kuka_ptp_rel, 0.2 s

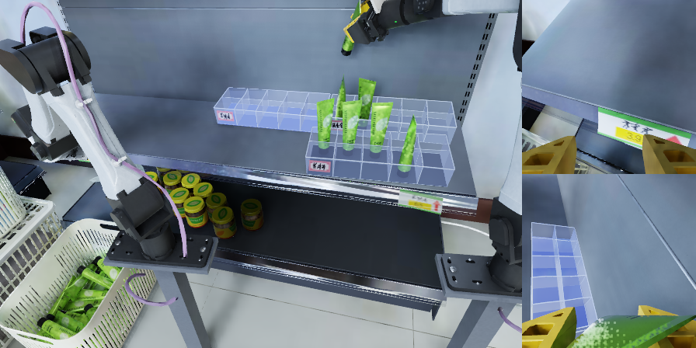R joints 19 104 88 -9 -33 -40, 466 -48 729, 53 77 -35, 83 -39 40, 35. L joints 61 112 45 31 32 36, 293 655 491, 80 35 -49, 27 -94 -23, 39. Camera -416 1 1016, 75 17 -64, 16 -98 -8

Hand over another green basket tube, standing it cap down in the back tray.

R: PTP_REL {A1 -0.88, A2 -0.81, A3 -0.77, A4 -1.11, A5 1.56, A6 1.57}
R: GRIP(0.0)
L: PTP_REL {A1 1.33, A2 1.08, A3 0.24, A4 -0.55, A5 -0.56, A6 -0.15}
L: GRIP(37.9)
